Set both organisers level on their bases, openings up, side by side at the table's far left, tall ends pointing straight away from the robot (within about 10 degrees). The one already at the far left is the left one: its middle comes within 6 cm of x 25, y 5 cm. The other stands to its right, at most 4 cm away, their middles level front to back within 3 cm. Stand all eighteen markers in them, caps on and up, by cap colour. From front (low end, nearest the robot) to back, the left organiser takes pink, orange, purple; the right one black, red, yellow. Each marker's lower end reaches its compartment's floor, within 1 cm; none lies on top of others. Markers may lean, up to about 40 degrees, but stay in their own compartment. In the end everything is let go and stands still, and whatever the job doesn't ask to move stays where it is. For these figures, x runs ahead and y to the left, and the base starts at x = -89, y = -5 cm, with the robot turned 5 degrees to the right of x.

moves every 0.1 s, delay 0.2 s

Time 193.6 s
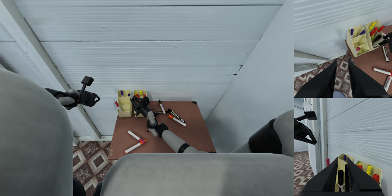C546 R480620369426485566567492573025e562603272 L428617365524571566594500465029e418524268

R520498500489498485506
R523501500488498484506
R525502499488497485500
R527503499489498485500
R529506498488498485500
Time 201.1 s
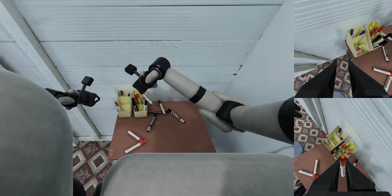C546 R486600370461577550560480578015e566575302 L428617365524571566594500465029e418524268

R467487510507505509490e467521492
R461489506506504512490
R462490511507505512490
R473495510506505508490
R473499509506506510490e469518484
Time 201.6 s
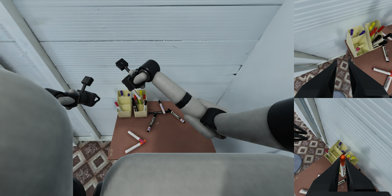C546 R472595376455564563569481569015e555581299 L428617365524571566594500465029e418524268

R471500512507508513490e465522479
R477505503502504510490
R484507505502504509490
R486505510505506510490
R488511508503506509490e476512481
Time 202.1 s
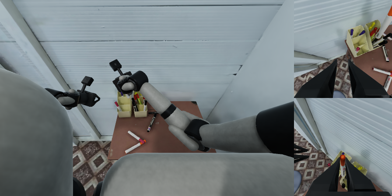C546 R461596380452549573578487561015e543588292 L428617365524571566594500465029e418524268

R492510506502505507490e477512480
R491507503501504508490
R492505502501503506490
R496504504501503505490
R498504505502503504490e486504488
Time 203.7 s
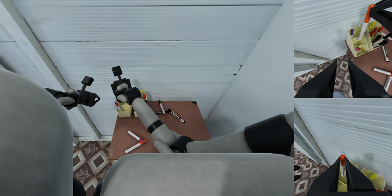C546 R456605385454535582587500549015e531594282 L428617365524571566594500465029e418524268

R500497500
R500498500
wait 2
R500498500
R500503500
R501508500
R501521499
R502533499e496504491
R501541498e494504490
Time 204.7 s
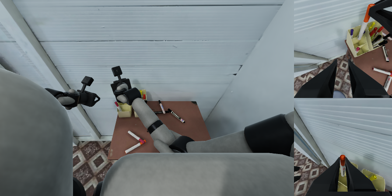C546 R456607386454533583587499549015e531595281 L428617365524571566594500465029e418524268

R500543496
R497525497
R497520499
R497523501
R499529499
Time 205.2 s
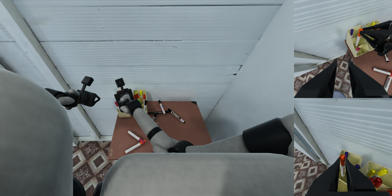C546 R457624386455534582588500548015e529595280 L428617365524571566594500465029e418524268

R499524499
R499515500
R499516497
R501515495497499499514
R503515495497499499509
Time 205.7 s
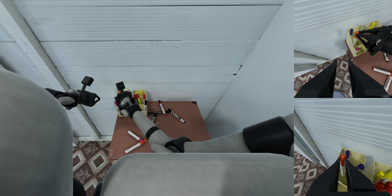C546 R456629387454531583587500549015e528593282 L428617365524571566594500465029e418524268

R503515495497500498507
R504515494497500498500
R504515494497500498500
R504515494497500499500
R504509495497500498500
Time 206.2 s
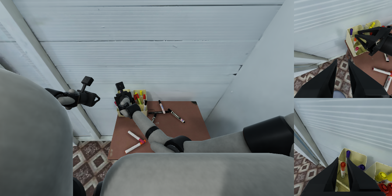C546 R455629387453531583587500549023e528593282 L428617365524571566594500465029e418524268

R503503496497500498500
R506488498494501498500
R507473500493503498500
R517460502492505498508e497503490
R526454502490506498508e495501492
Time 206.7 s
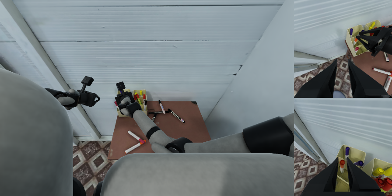C546 R460628385458543580588500547025e529595280 L428617365524571566594500465029e418524268

R532463501491506498505
R531478498493504499500
R532487495492503499500
R519494496495502499500
R519495498497502500500
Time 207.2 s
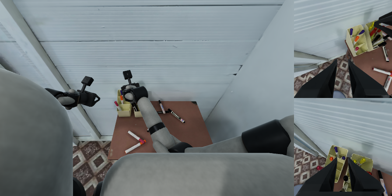C546 R476617384467558574592502539030e530597277 L428617365524571566594500465029e418524268

R527498496496503499500
R535499495494503499500e505505493
R522497497496502500500e500502495
R521499497497502499500
R526503496496502499500
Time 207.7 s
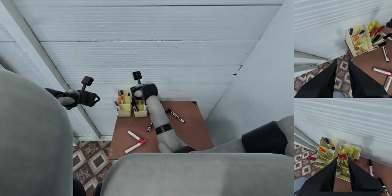C546 R488619382472565570594503535030e533600275 L428617365524571566594500465029e418524268

R533504496495503499500
R523500498497502499500
R519500498498501500500
R524502498497502500500
R532506498496503499500
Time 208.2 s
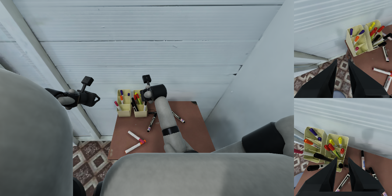C546 R500625378476572565595503532030e537602273 L428617365524571566594500465029e418524268

R520501499497501499500
R518501500497501499500
R523504500497502499500
R529508499496503499500
R519505499497502499500
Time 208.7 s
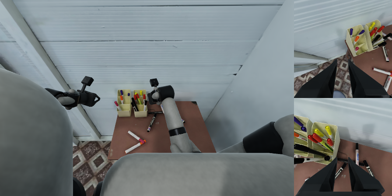C546 R514632376482579558596503527030e542603273 L428617365524571566594500465029e418524268

R515506501496502499500
R517511502495503499500
R520515502494503498500
R511508501496501499500
R506505504497501500500
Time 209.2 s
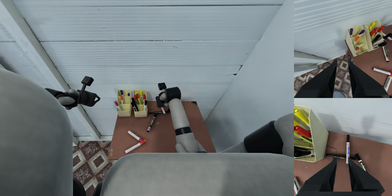C546 R527643374489586549598501521030e546604274 L428617365524571566594500465030e418524268

R505506506497502500500
R503507505497501500500
R499501506499500500500
R499497508500501500500
R499498507
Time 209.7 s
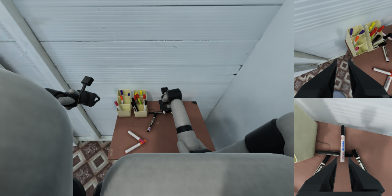C546 R531650374492590543598500519030e547603276 L428617365524571566594500465029e418524268

R499495507501500500500
R498496507
R498497508501501500500
R498499508
R497496509501500500500
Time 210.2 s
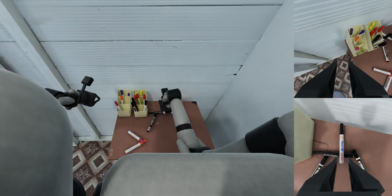C546 R532653374493591540598500518030e546602278 L428617365524571566594500465030e418524268

R498492508
R498490508
R497490507
R497490507
R497490507
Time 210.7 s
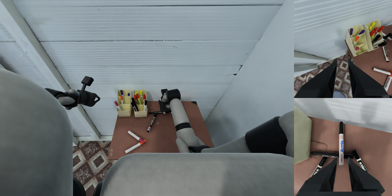C546 R532654374493592539598500518030e546601279 L428617365524571566594500465030e418524268

R498492505
R499495503
R500497501
R500497501
R500497501
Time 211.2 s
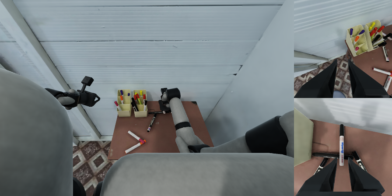C546 R531653377493591541598500517030e545600280 L428617365524571566594500465030e418524268

R500498501
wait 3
R498508506
R496516511
R496521509
R497520508
R498513506
R498507503
R498502501499500500470
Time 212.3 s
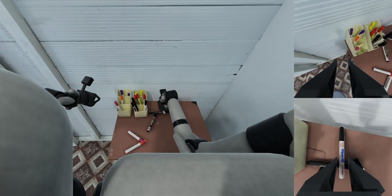C546 R530661381493591542598500517030e543598284 L428617365524571566594500465030e418524268

R500501499498500500470
R500501499499500500484
R500502498499500500487
R500503497498500500487
R500502497499500500488
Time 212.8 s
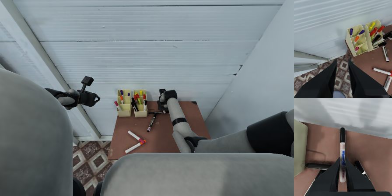C546 R530661382493591541598500517014e543597285 L428617365524571566594500465030e418524268

R500496498
R500491498500498500490
R502483493501494501490
R505480489502491502490
R513484478502488502490
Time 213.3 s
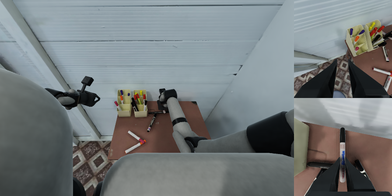C546 R529655381490590543597500522014e548599282 L428617365524571566594500465030e418524268

R515491467501485501490
R513498474500490500490
R513502473500492501490
R509500468501489503490
R513499467501489501490
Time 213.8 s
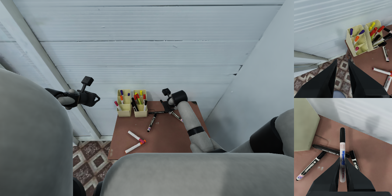C546 R535650370479588544591501541014e565604271 L428617365524571566594500465030e418524268

R516507464500490500490
R511505464501488502490
R511506464501488502490
R512510464501487502490
R512511467502487502490
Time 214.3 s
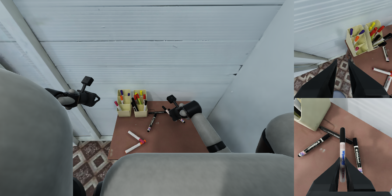C546 R542651354470586542582501557014e581605257 L428617365524571566594500465030e418524268

R510511469501489501490
R505512475500490501490e523488481
R502510482500491502490e520489488
R505509487501493501490
R504508488501494501490
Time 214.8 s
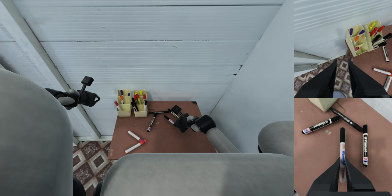C546 R547656344462584539571499570014e592602247 L428617365524571566594500465030e418524268

R499506489499496501490
R499506492498497501490
R499506495499497501490
R500508494499496501490
R500508494500496501490
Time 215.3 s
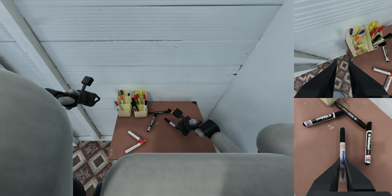C546 R547659341460583538567499574014e595600244 L428617365524571566594500465030e418524268

R500507494
R500507495
R499504496e503496502
R498502497e504496502
hold
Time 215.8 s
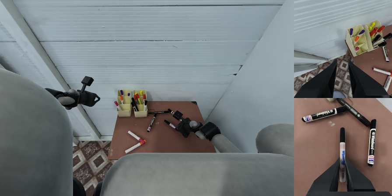C546 R548662340458583537565499576014e596599244 L428617365524571566594500465030e418524268

R500498501
hold
hold
hold
hold
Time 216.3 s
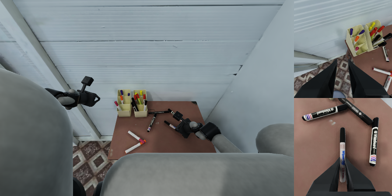C546 R548662340458583536565500576014e597599244 L428617365524571566594500465030e418524268

hold
R500499500500500500514
R500499500500500500512
R499499500500500500510
hold
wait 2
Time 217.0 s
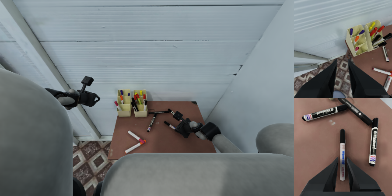C546 R548662340457583536565500576024e597599244 L428617365524571566594500465030e418524268

R502495498
R504491496
R502483497497500498500
R501479497494500495500
R489474508493499492507
R480471518492499489507
